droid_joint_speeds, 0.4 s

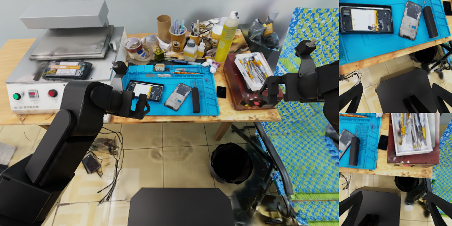R joints -14 41 19 -124 -37 -33 89, 493 -272 206, 47 10 -88, 7 -99 -8, 99. L joints 13 -26 -25 122 34 26 -89, 476 153 171, 39 -31 -87, -28 -94 20, 99. Torso joints 59. Base. Camera 221 24 561, 51 4 -86, 1 -100 -4

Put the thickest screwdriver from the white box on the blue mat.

[0.00, 0.00, 0.00, 0.00, 0.00, 0.00, 0.00, 0.01, 0.00, 0.00, 0.00, 0.00, 0.00, 0.00, 0.00, 0.01, 0.000, 0.050, 0.000, 0.000]
